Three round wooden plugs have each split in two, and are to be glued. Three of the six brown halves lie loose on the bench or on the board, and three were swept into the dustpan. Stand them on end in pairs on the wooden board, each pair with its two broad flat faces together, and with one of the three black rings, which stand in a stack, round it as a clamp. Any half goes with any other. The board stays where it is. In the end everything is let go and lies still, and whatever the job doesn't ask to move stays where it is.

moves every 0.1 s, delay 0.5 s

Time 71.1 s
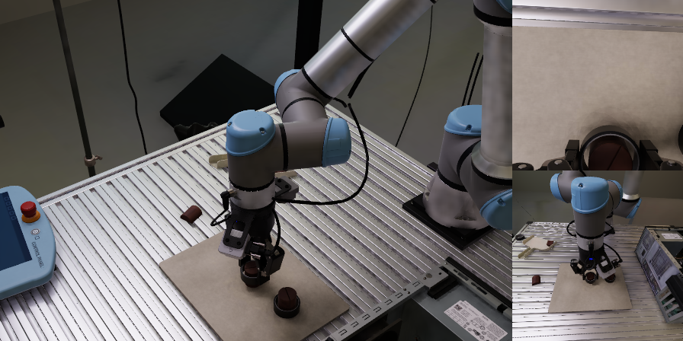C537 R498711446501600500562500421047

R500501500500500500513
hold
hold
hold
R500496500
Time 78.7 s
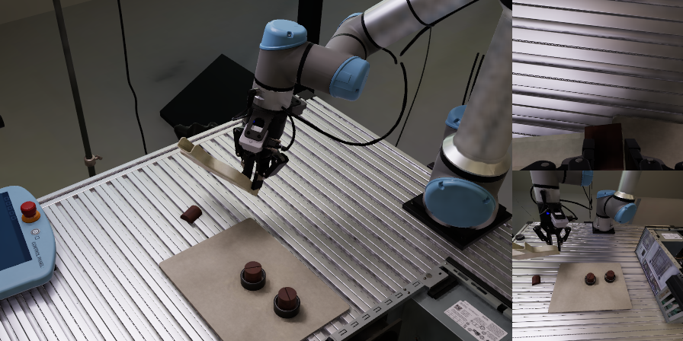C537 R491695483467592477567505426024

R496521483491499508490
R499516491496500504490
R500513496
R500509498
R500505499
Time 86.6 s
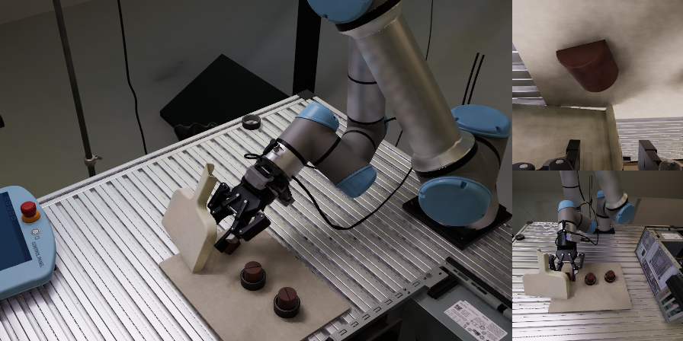C537 R476701458432550446559494420046

R497510494500507500500
R498508496500505500500
R499506497500504500500
R499504498500503500470
R499503499500502500470
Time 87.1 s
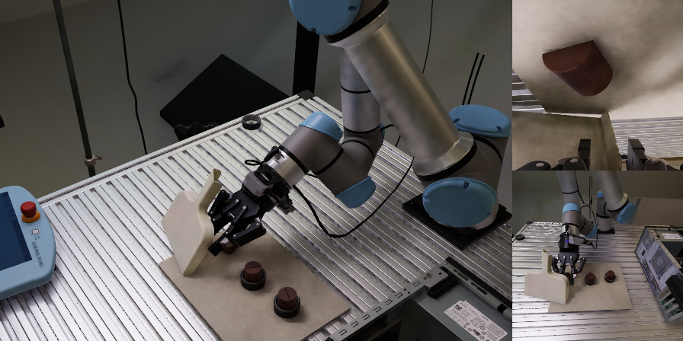C537 R475703456429549450555494416030

R499502500500501500470
hold
R500501500500500500478
R500501500500500500491
hold
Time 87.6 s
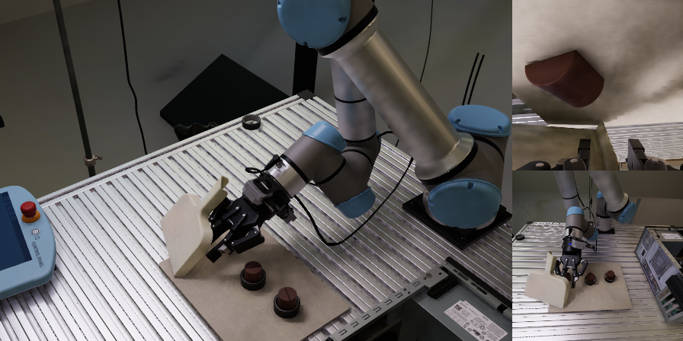C537 R475705454426549453551494414026

hold
hold
hold
R500500500500502500514
R500500499500504499500
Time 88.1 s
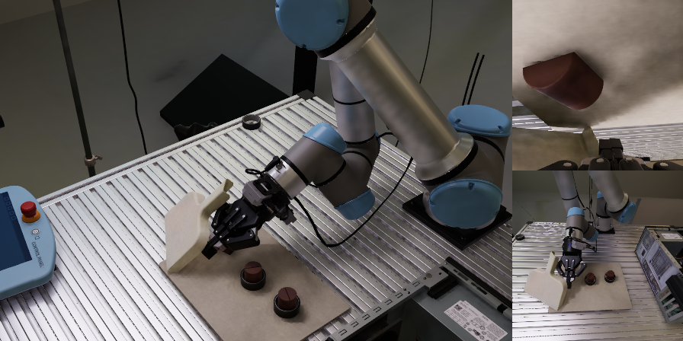C537 R475705454426549453550494414000

R499500498501508498511
R498500497501512497511
R497500496502516496511
R495499496502520496500
R493498496502522495512
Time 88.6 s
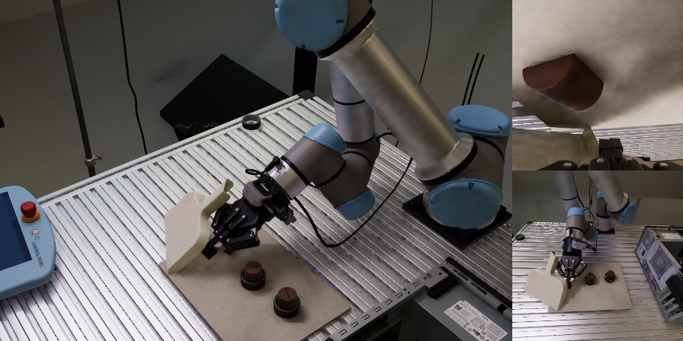C537 R474705454426549454550494413000

R492497496502523496514
R490495496501521497513
R489494496501519498510
R488492497500514499507
R487490498500510501500
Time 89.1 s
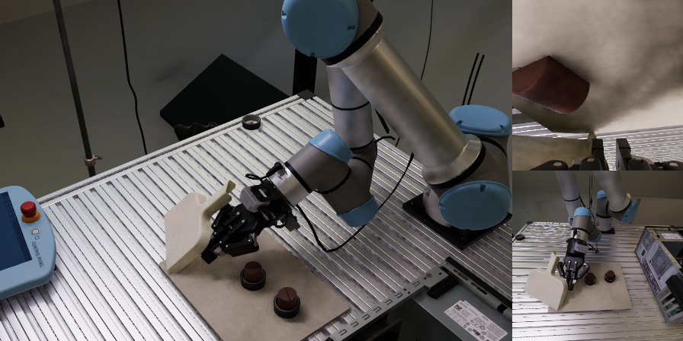C537 R474706453422553466536494407014

R487489498499506502500
R487489499499503504500
R487489498499501504500
R487489498500501505500
R487490498500500504500
